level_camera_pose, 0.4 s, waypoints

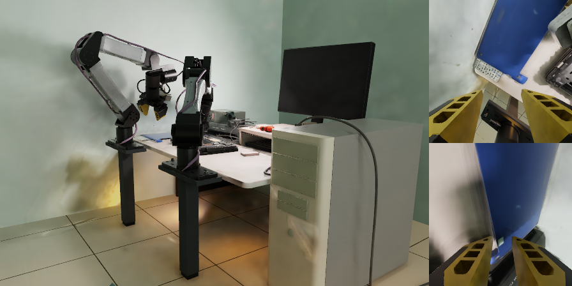R -83 258 1592, -25 79 57, -34 -62 71, 29. L -262 166 1487, -11 91 39, 86 29 -43, 61. Camera 278, 0 19 98, 100 0 0
R479564648475579557466438571029 L434541622489591539586529457061

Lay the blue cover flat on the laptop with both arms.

R478566650476581554467441574028 L435541622489591539586528457060
